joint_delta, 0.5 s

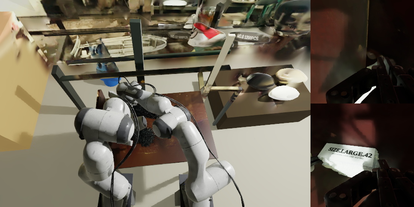R joints 30 65 14 -64 53 115 76, 469 376 64, -51 70 -51, 86 44 -26, 2. L joints -27 15 15 -154 64 124 -79, 319 357 57, -7 82 -57, -10 56 82, 7. Camera -111 11 1247, 51 0 -86, 1 -100 1

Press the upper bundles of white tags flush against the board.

R499486500470515511474499 L502525502524499499501501
